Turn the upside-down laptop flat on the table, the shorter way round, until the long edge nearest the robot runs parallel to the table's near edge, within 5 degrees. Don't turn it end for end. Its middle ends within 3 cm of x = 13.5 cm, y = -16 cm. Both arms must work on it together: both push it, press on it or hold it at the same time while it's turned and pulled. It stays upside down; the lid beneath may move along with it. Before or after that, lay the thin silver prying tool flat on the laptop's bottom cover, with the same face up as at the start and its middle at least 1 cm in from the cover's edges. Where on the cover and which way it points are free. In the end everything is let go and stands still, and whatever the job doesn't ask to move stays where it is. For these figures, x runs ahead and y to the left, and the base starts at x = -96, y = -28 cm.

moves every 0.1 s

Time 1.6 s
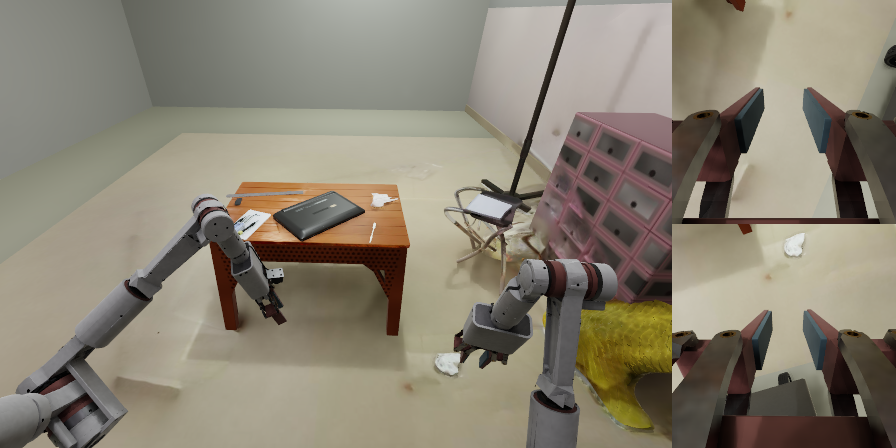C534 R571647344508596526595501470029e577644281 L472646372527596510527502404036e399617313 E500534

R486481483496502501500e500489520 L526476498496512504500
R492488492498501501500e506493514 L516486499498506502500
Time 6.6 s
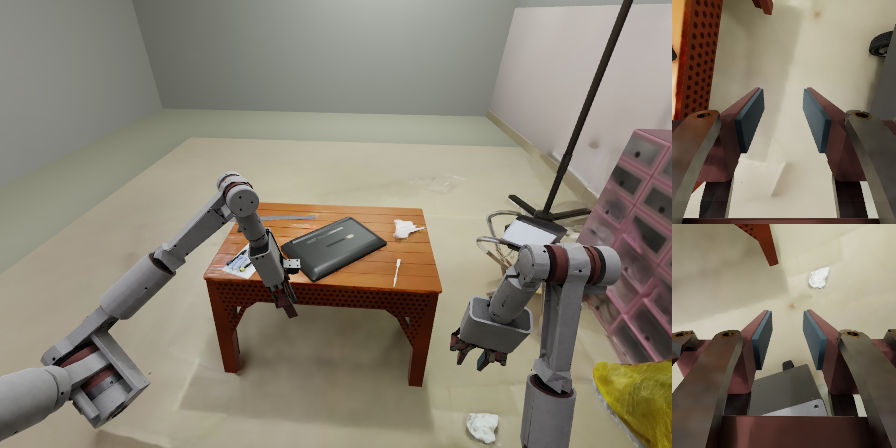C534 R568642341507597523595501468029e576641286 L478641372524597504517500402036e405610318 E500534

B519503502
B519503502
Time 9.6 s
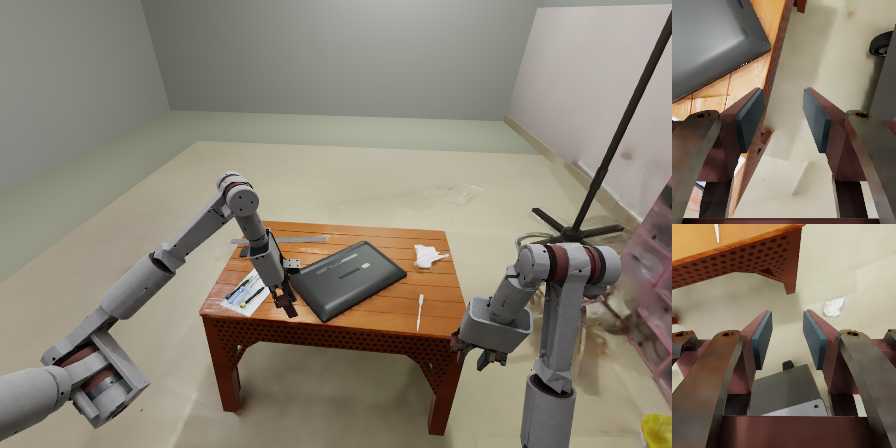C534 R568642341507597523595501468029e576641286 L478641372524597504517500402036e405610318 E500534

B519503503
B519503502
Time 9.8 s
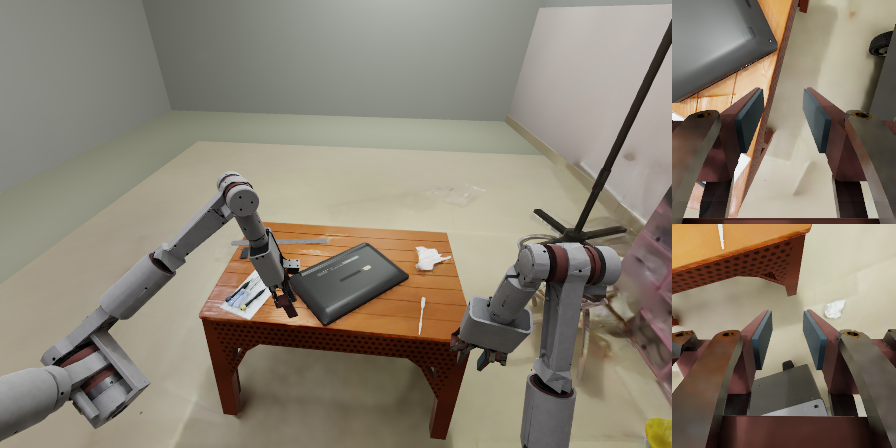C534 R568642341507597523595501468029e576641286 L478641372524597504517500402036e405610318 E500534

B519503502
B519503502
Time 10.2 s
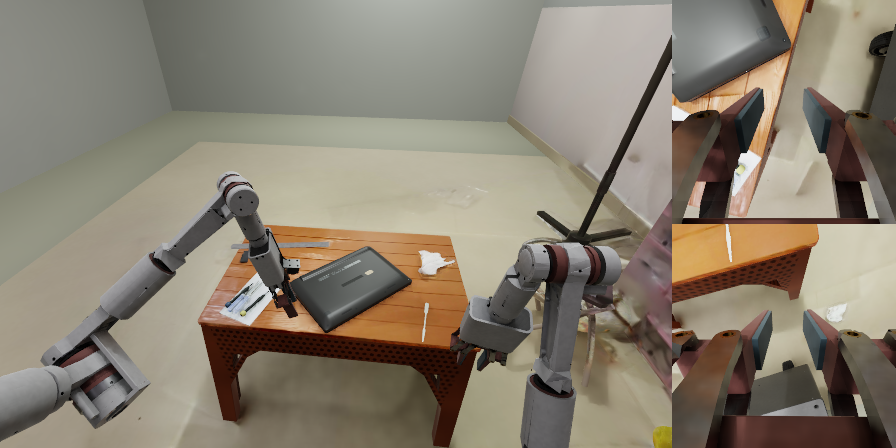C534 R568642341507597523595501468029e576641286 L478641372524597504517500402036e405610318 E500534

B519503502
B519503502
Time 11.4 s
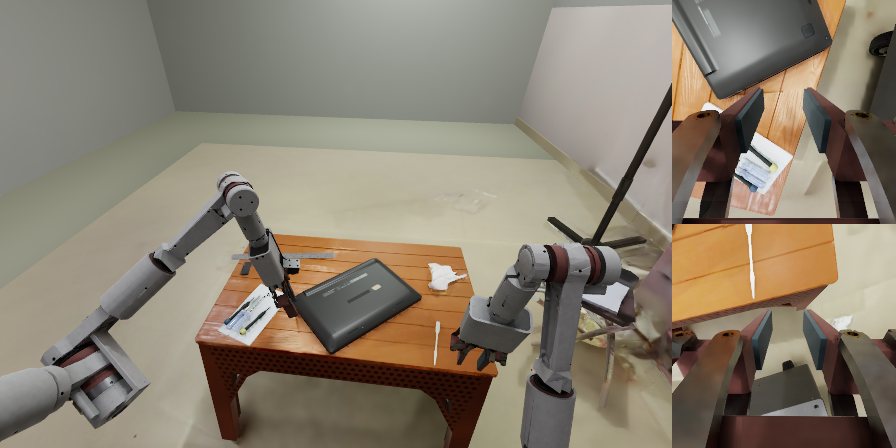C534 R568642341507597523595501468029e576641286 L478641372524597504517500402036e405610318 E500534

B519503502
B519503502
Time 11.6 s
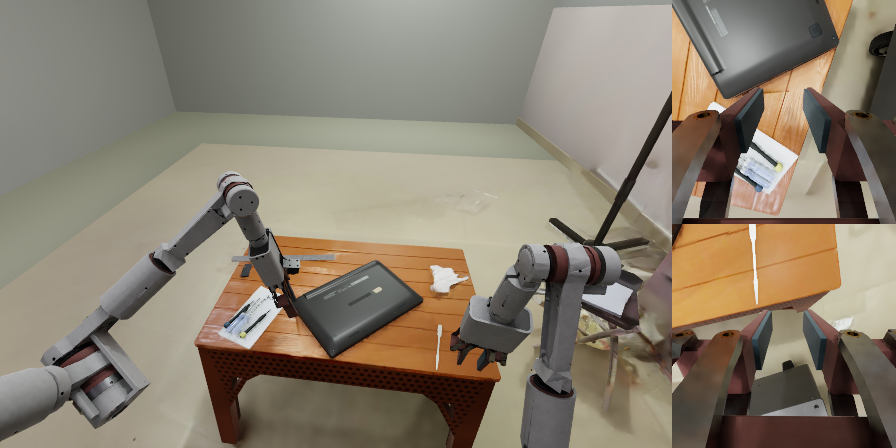C534 R568642341507597523595501468029e576641286 L478641372524597504517500402036e405610318 E500534

B519503502
B519503503
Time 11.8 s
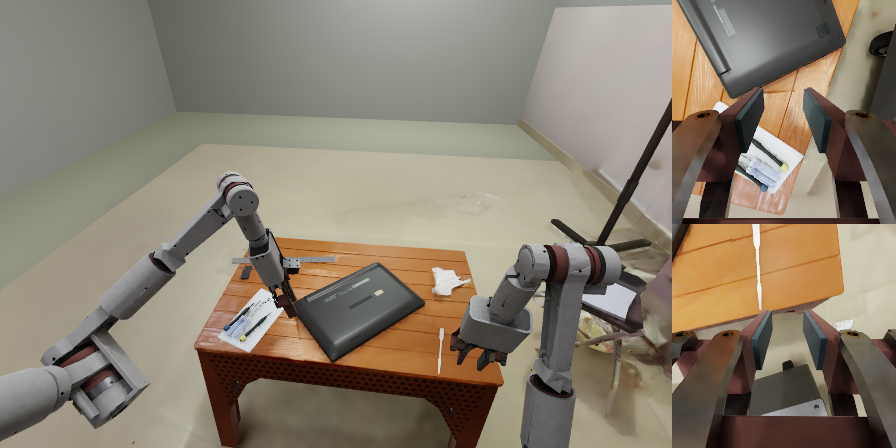C534 R568642341507597523595501468029e576641286 L478641372524597504517500402036e405610318 E500534

B519503503
B519503502
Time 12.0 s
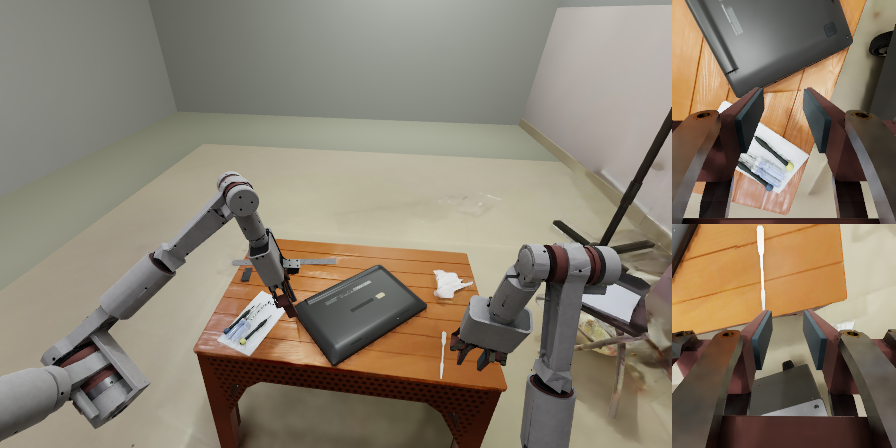C534 R568642341507597523595501468029e576641286 L478641372524597504517500402036e405610318 E500534

B519503502
B519503502
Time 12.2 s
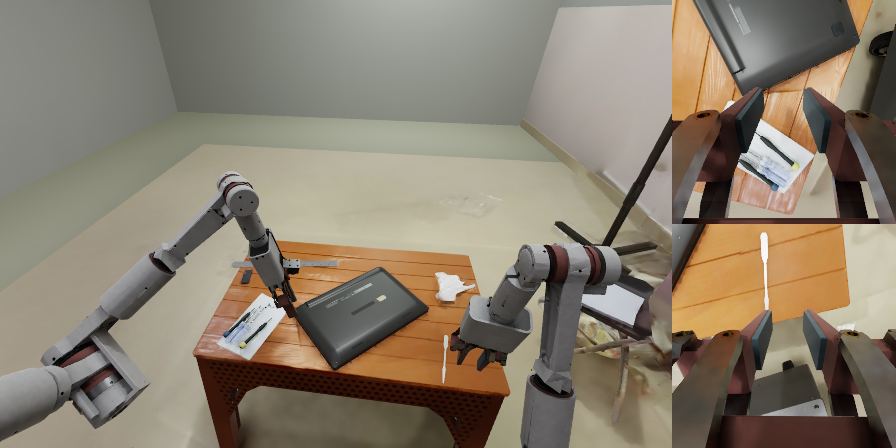C534 R568642341507597523595501468029e576641286 L478641372524597504517500402036e405610318 E500534

B519503502
B519503502
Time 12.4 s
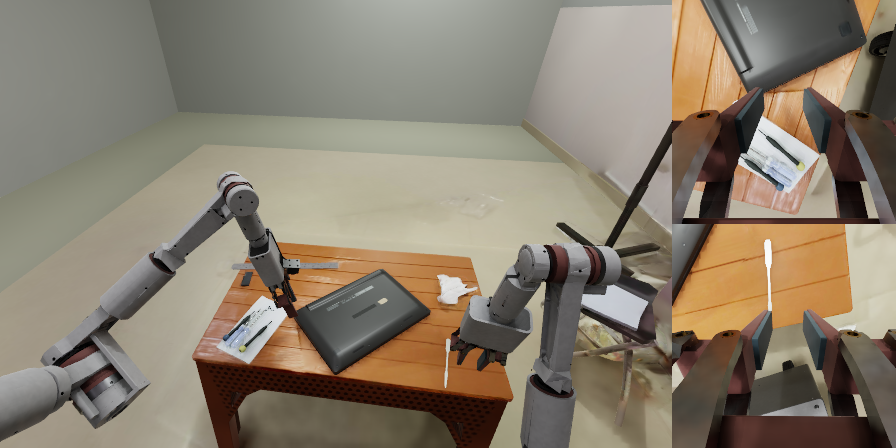C534 R568642341507597523595501468029e576641286 L478641372524597504517500402036e405610318 E500534

B519503502
B519503502
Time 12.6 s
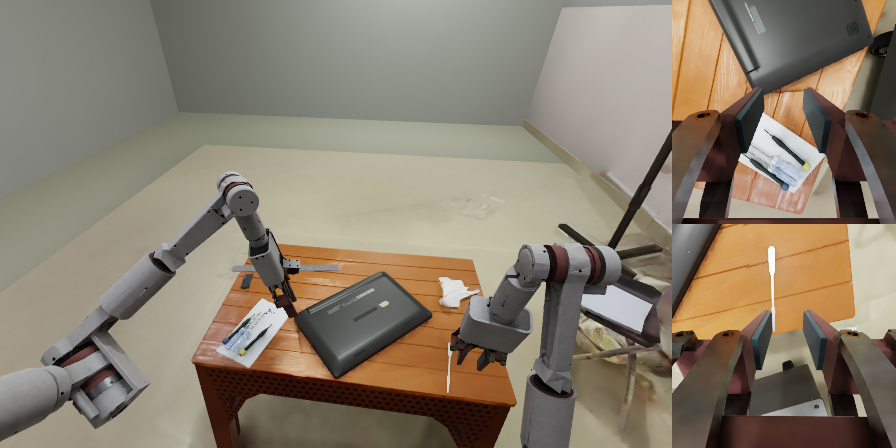C534 R568642341507597523595501468029e576641286 L478641372524597504517500402036e405610318 E500534

B519503503
B519503503
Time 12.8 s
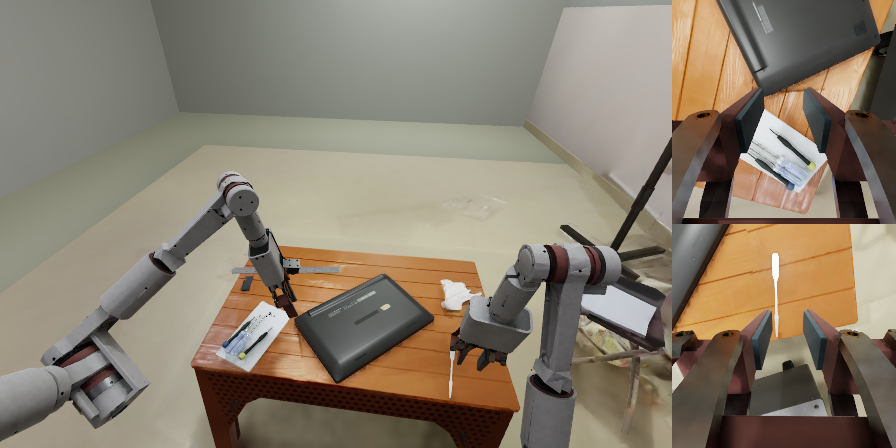C534 R568642341507597523595501468029e576641286 L478641372524597504517500402036e405610318 E500534

B519503502
B514502501
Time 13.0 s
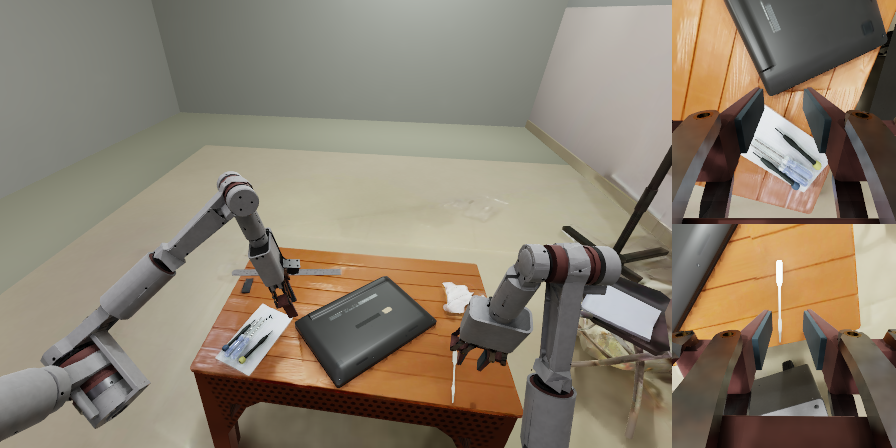C534 R568642341507597523595501468029e576641286 L478641372524597504517500402036e405610318 E500534

B509502501
hold
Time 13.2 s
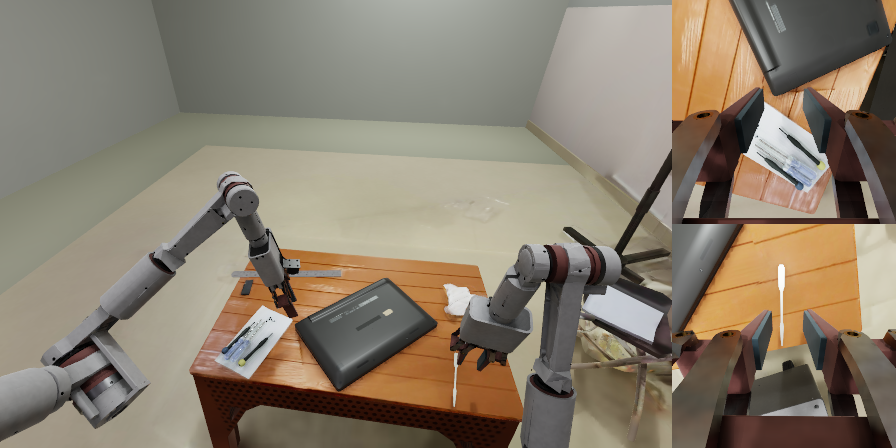C534 R568642341507597523595501468029e576641286 L478641372524597504517500402036e405610318 E500534

hold
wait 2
R500504502499500500500
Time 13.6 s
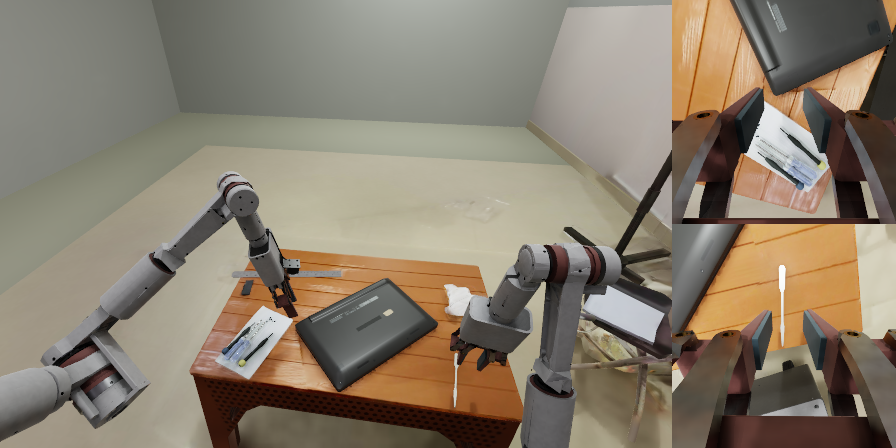C534 R568642341507597523595501468029e576641286 L478641372524597504517500402036e405610318 E500534

R500508503498500501500
R499516506494501502500
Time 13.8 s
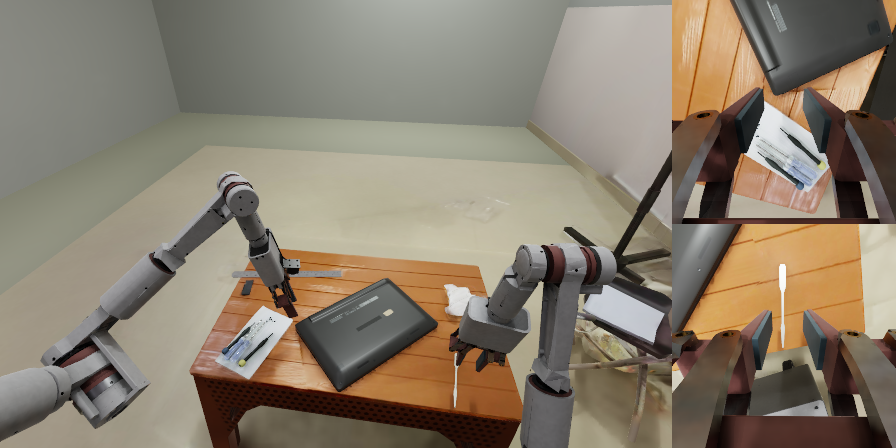C534 R568644342506598520595501468029e576641285 L478641372524597504517500402036e405610318 E500534

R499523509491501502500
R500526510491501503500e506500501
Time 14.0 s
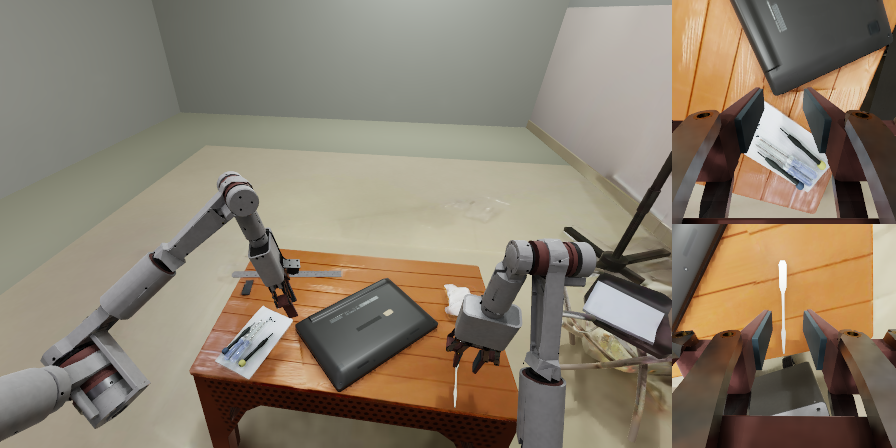C534 R567650344504599514595501468029e576641285 L478641372524597504517500402036e405610318 E500534

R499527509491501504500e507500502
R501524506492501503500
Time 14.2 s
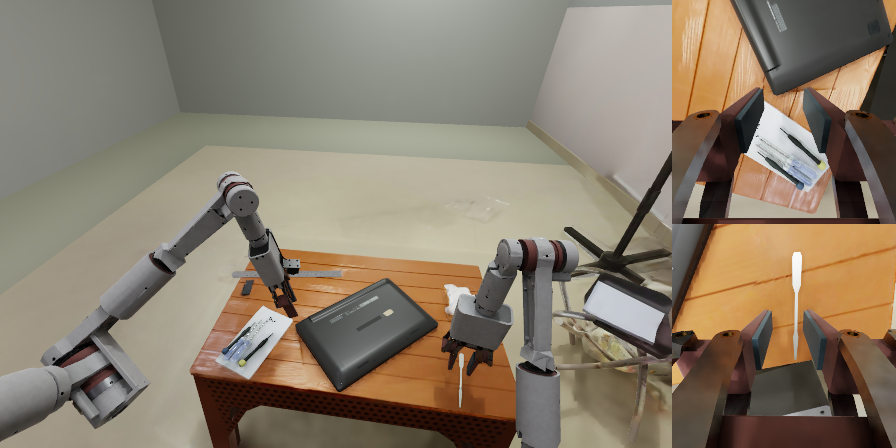C534 R567655346502600507594501467029e577641286 L478641372524597504517500402036e405610318 E500534

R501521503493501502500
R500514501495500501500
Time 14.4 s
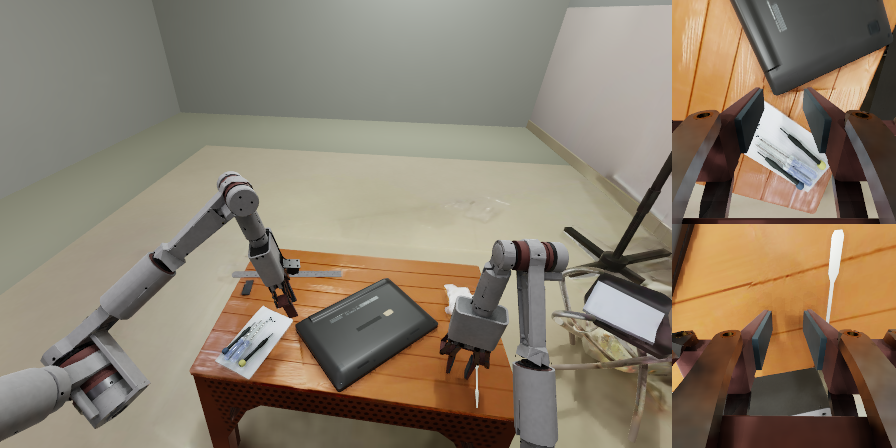C534 R567659346500600502594501467029e578642285 L478641372524597504517500402036e405610318 E500534

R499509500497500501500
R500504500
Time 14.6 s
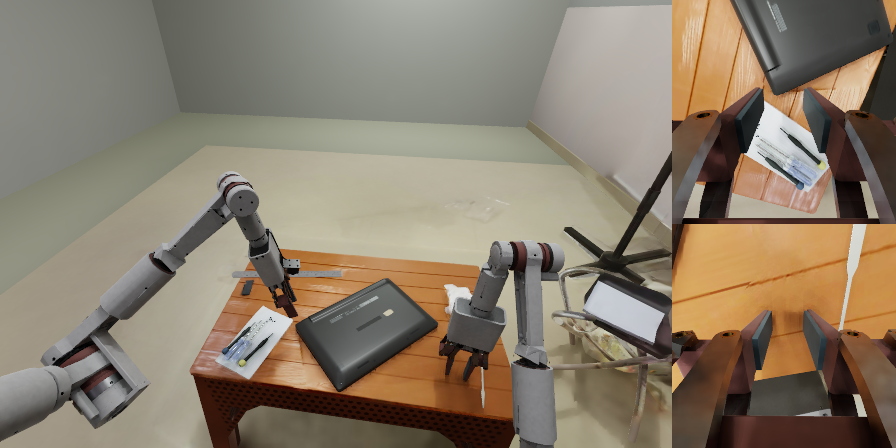C534 R567661346500600501594501466029e578642285 L478641372524597504517500402036e405610318 E500534

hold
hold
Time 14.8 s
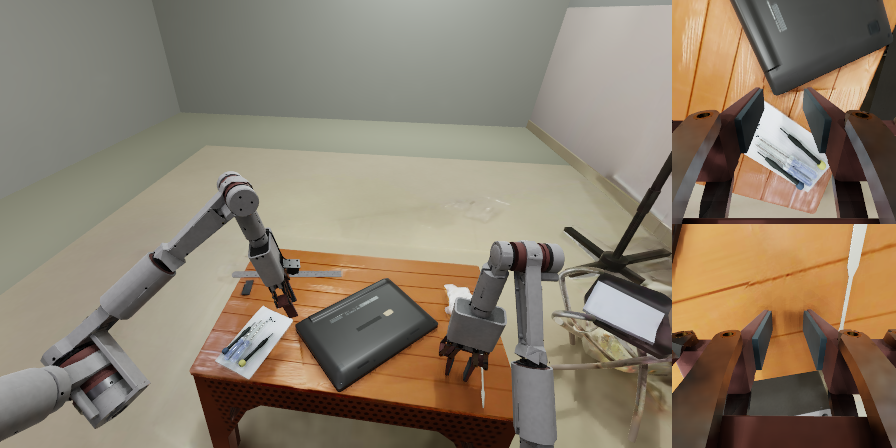C534 R567661346500600501594501466029e578642285 L478641372524597504517500402036e405610318 E500534

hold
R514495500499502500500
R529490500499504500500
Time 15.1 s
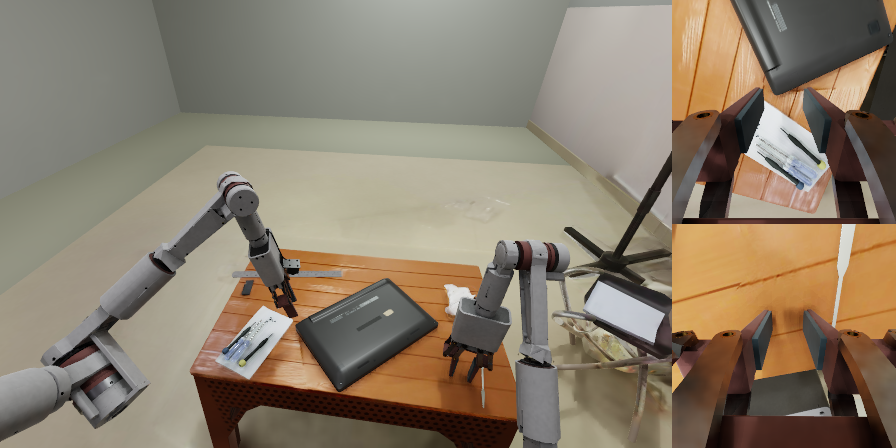C534 R571660346499600499593500464029e580642286 L478641372524597504517500402036e405610318 E500534

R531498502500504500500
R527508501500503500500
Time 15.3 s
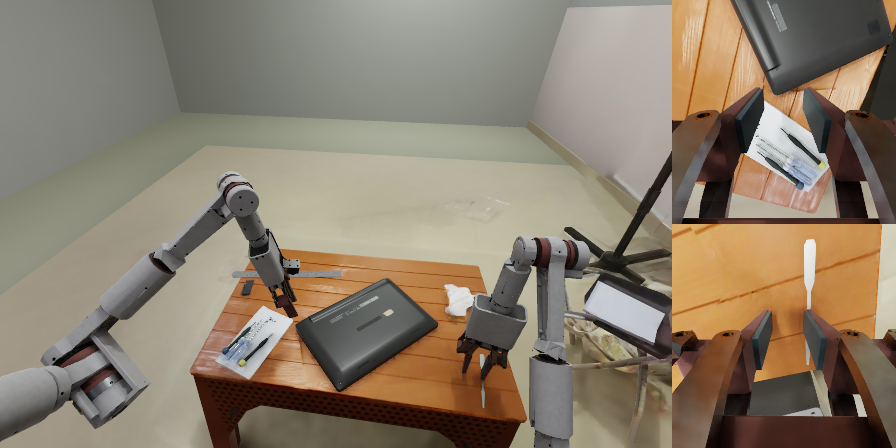C534 R577660347499600499592500462029e583642287 L478641372524597504517500402036e405610318 E500534

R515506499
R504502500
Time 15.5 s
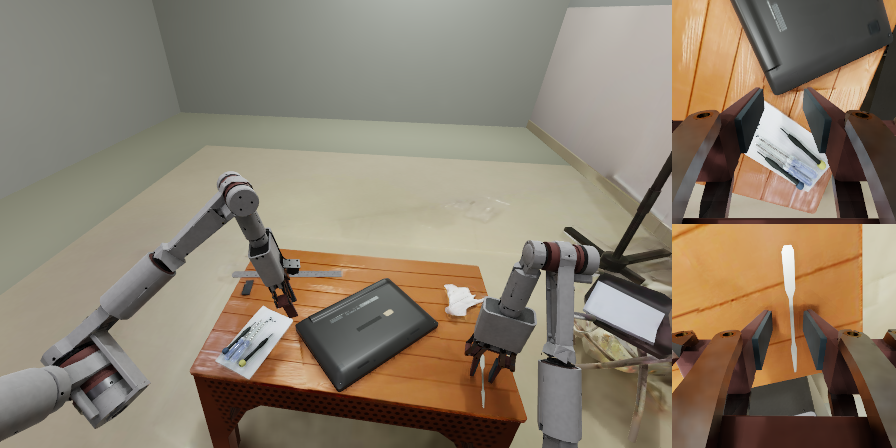C534 R581661346499600499592500460029e585642286 L478641372524597504517500402036e405610318 E500534

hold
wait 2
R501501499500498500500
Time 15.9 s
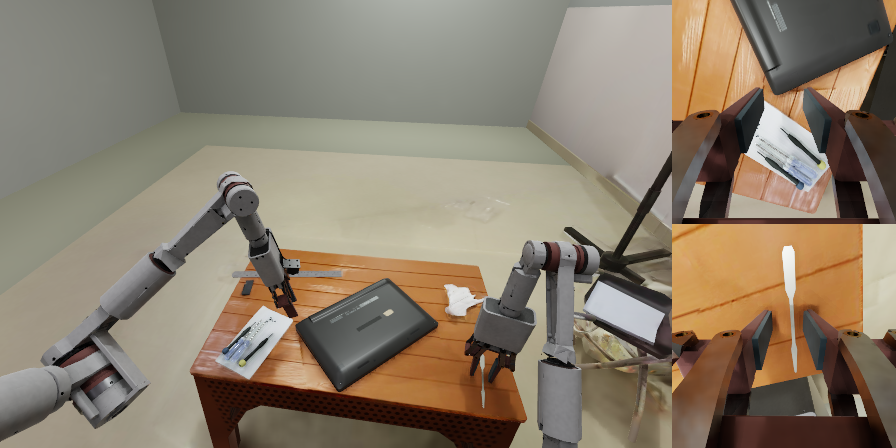C534 R580661346499600499592500461029e586642286 L478641372524597504517500402036e405610318 E500534

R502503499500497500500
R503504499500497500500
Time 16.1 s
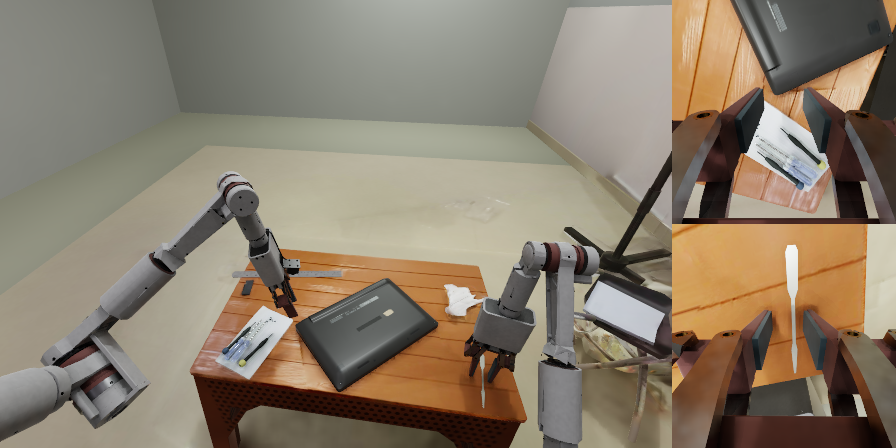C534 R580662346499600499593501464029e586643286 L478641372524597504517500402036e405610318 E500534

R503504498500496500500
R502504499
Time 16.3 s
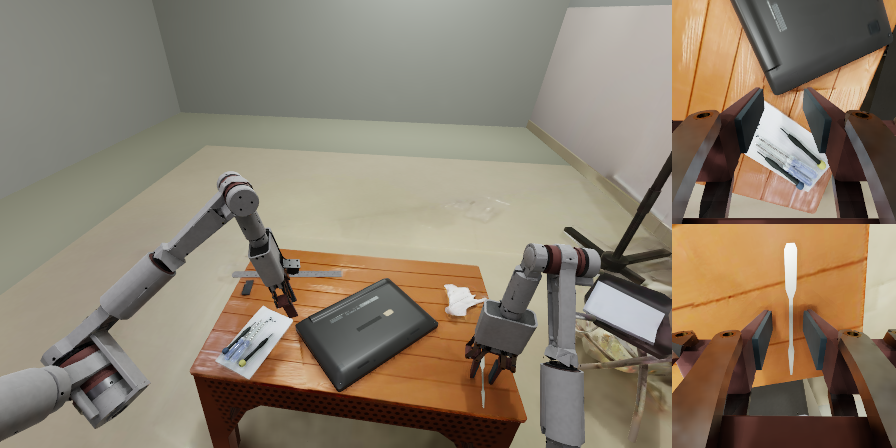C534 R581662346499600499594501466029e587643285 L478641372524597504517500402036e405610318 E500534

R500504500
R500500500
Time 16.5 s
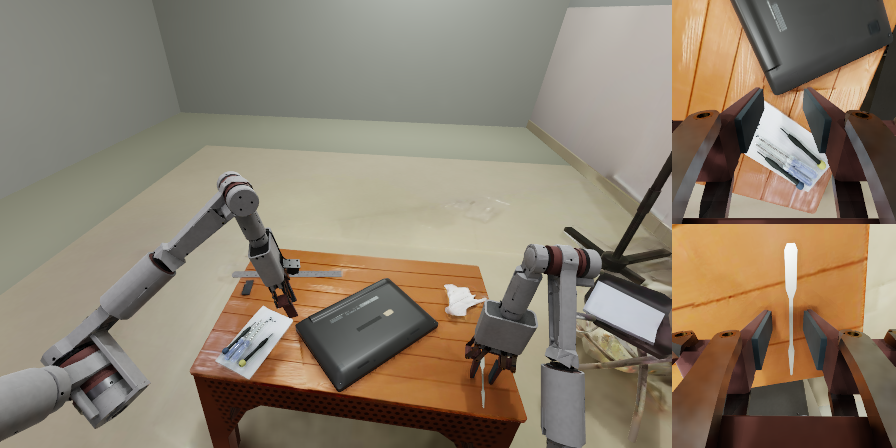C534 R581662346499600500594501466030e587643285 L478641372524597504517500402036e405610318 E500534

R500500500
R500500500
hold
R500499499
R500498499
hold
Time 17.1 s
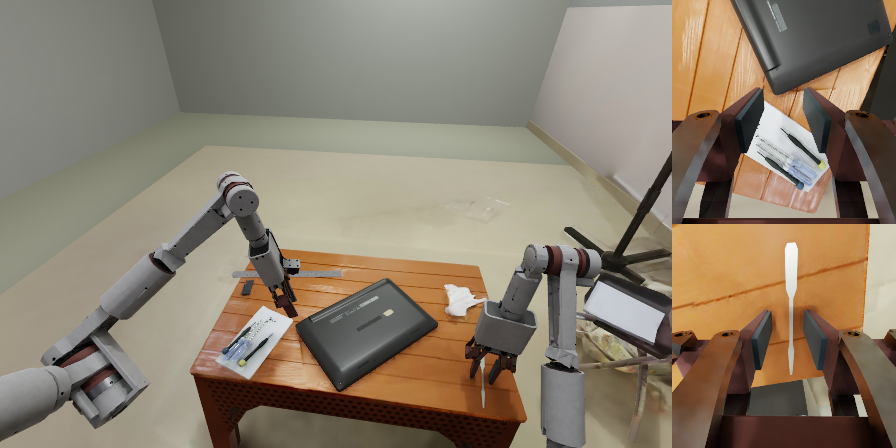C534 R581662346499600500594501467030e587643285 L478641372524597504517500402036e405610318 E500534

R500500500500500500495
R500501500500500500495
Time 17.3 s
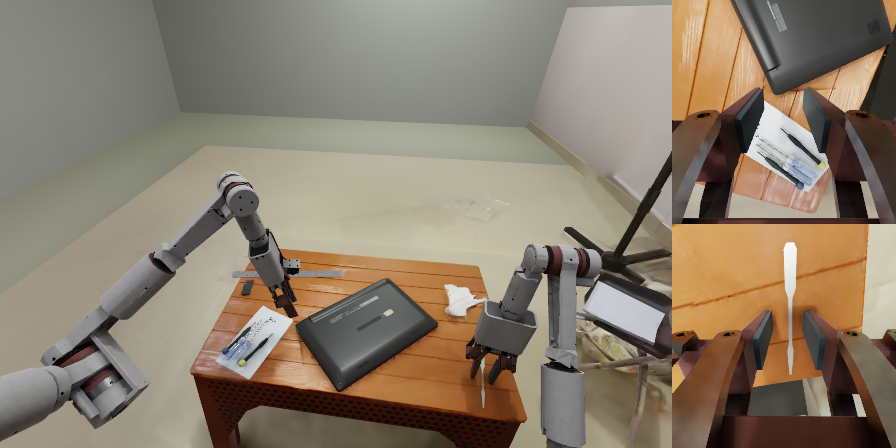C534 R581662346499600500594501466027e587643285 L478641372524597504517500402036e405610318 E500534

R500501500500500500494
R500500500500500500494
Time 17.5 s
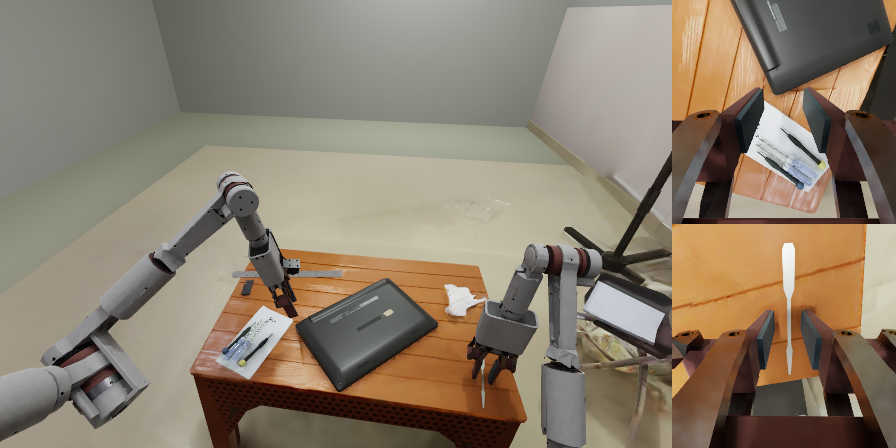C534 R581662346499600500594500466024e587643285 L478641372524597504517500402036e405610318 E500534

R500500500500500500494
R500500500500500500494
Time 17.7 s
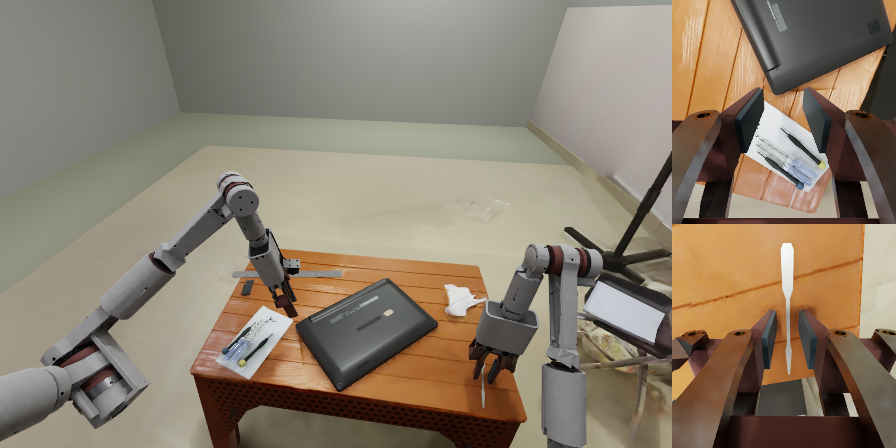C534 R582662346499600500594500466020e587643285 L478641372524597504517500402036e405610318 E500534

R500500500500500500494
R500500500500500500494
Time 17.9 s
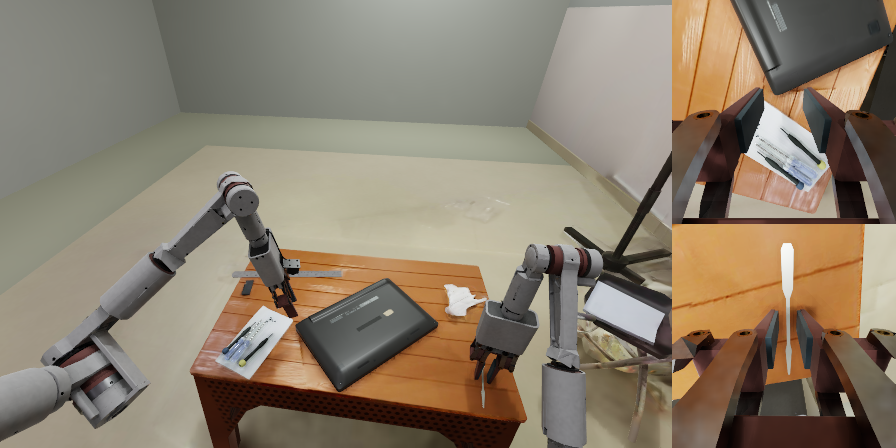C534 R582662346499600500594500466016e587643285 L478641372524597504517500402036e405610318 E500534

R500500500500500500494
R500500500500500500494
